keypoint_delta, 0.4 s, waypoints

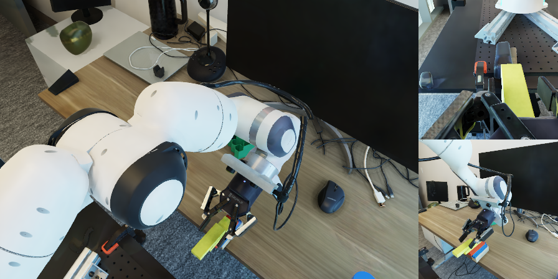R 5 759 325, -60 37 -71, -76 0 65, 54. Camera 887, 0 78 63, 100 0 0

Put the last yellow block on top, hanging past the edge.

R501501499503500497497500503
